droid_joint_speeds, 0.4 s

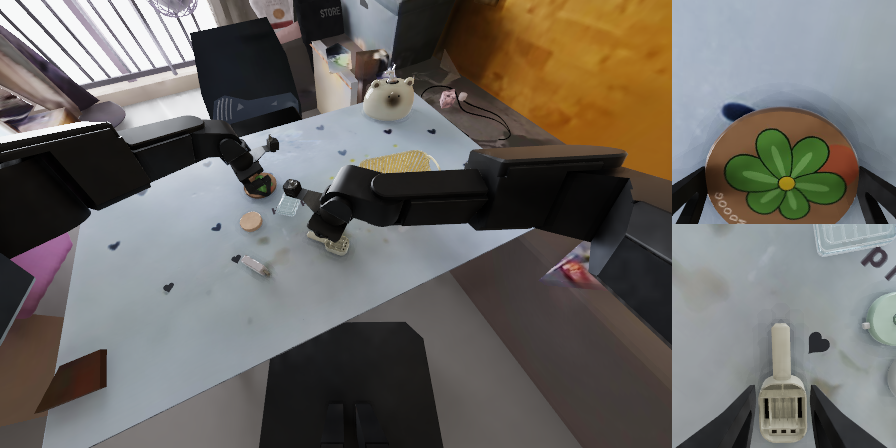R joints -59 17 92 -106 -59 -24 68, 453 62 74, 13 31 -94, 91 -40 -1, 36. L joints 64 -38 -86 60 65 -30 -56, 640 258 19, 10 -14 -99, -83 -56 0, 94. Torso joints 100. Base. Camera 217 24 502, 50 2 -87, -1 -100 -2

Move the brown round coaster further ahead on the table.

[0.01, -0.04, 0.04, 0.08, 0.00, 0.06, -0.09, 0.64, 0.00, 0.01, 0.00, -0.01, 0.00, 0.00, -0.02, 0.00, 0.000, 0.000, 0.000, 0.000]
